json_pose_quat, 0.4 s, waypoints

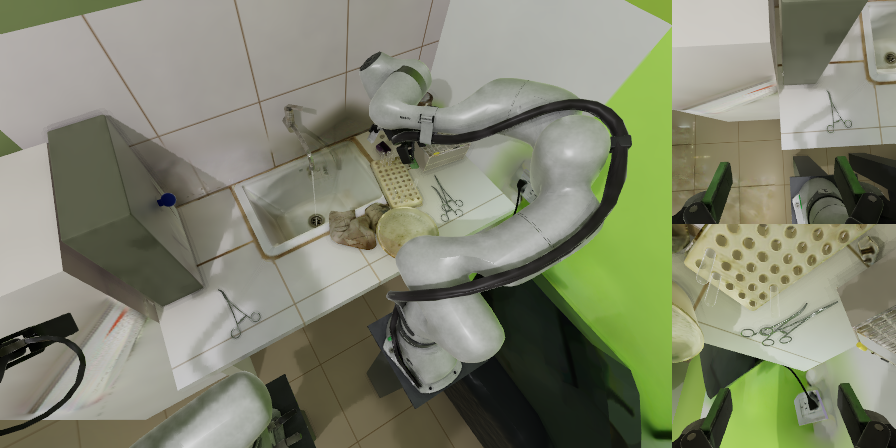R 417 -535 176, -41 -37 -83, 64 -77 3, 91. L 203 360 487, 50 0 -86, 0 -100 0, 91. Camera -81 39 961, 45 -25 -86, -48 -88 0
{"right": {"position": [0.417, -0.535, 0.176], "rotation": [0.110, 0.901, 0.323, -0.267], "gripper": 0.091}, "left": {"position": [0.203, 0.360, 0.487], "rotation": [0.000, 0.965, -0.002, 0.261], "gripper": 0.091}}

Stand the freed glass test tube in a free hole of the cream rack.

{"right": {"position": [0.411, -0.534, 0.181], "rotation": [0.102, 0.897, 0.328, -0.280]}, "left": {"position": [0.202, 0.360, 0.487]}}
